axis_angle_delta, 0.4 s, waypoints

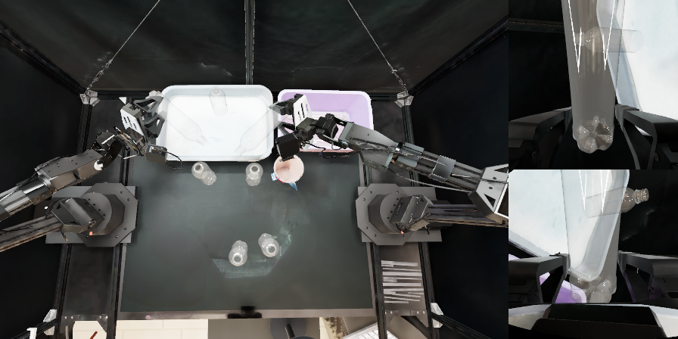R 269 -76 214, 44 67 -60, 56 32 77, 50. L 291 241 215, 75 -58 -31, -27 16 -95, 50. Camera -2 0 857, 18 -3 -98, 0 -100 3

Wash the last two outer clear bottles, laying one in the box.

right position: 5.5 2.4 1.7; rotation: -0.88 -0.46 0.09 38.0; gripper: 2.5
left position: 4.5 -0.9 0.9; rotation: 0.96 -0.07 -0.26 31.6; gripper: 2.5
